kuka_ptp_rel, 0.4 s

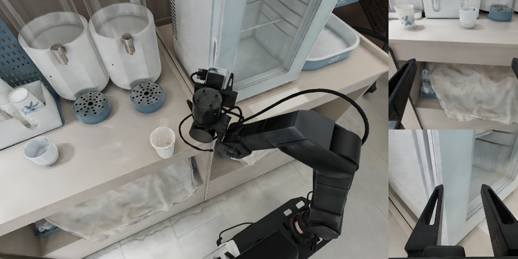R joints 34 113 -60 -53 -81 -1, 412 -248 230, 69 -73 1, -73 -69 -2, 40. L joints 1 0 1 -1 -1 -2, 118 330 121, 100 2 2, 2 -100 1, 101. Camera 59 33 666, 47 -26 -84, -49 -87 0

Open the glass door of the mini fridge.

R: PTP_REL {A1 0.01, A2 2.84, A3 -6.36, A4 5.57, A5 -2.90, A6 2.19}
R: GRIP(39.7)
